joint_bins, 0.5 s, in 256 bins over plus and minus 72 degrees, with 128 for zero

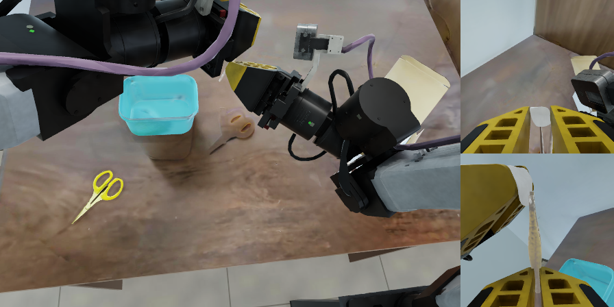R joints 27 97 26 78 -25 46, 336 -62 196, 61 79 12, 63 -39 -67, 3. L joints -42 99 77 2 15 -3, 368 -73 256, 50 -79 -34, -81 -57 14, 16. Camera 62 -3 547, 40 -10 -91, -12 -99 6

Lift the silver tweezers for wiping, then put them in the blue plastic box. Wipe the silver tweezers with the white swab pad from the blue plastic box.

128 128 128 128 128 128 0 128 119 111 139 129 128 26
